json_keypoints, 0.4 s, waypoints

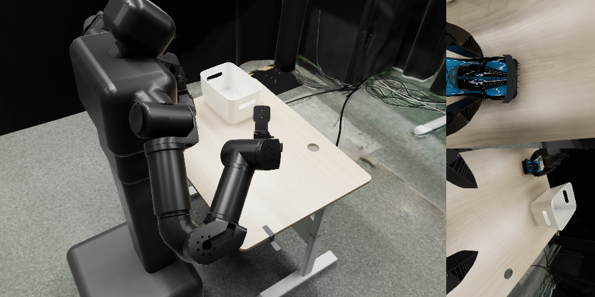R 335 -182 217, 40 63 -66, 85 -52 1, 94. L 279 279 21, 2 5 -100, -98 21 -1, 66. Camera -238 -900 1099, 37 61 -70, 85 -52 0
{"right": {"points": [287.5, -258.1, 296.5, 286.5, -152.0, 216.5, 383.4, -211.8, 217.2]}, "left": {"points": [276.2, 273.0, 140.5, 236.6, 288.5, 20.3, 320.6, 270.2, 21.0]}}

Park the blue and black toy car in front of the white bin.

{"right": {"points": [287.1, -258.0, 296.3, 286.0, -151.8, 216.3, 383.4, -211.9, 217.0]}, "left": {"points": [273.9, 274.5, 131.5, 219.4, 292.3, 11.6, 331.0, 268.5, 11.7]}}
